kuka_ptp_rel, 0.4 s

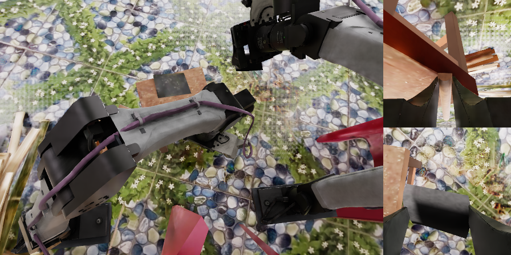R joints 13 96 70 -25 -4 -5, 405 -205 384, 59 22 -78, 34 -94 0, 75. L joints -63 134 102 -65 -4 55, 216 -23 266, 1 13 -99, -88 47 5, 16. Camera 59 3 832, 30 -7 -95, -9 -99 4

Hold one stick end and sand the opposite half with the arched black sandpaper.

R: PTP_REL {A1 -0.30, A2 -0.15, A3 -0.16, A4 0.06, A5 -0.09, A6 -0.06}
R: GRIP(34.7)
L: PTP_REL {A1 0.09, A2 0.51, A3 -1.80, A4 2.32, A5 -0.07, A6 0.62}
L: GRIP(0.0)
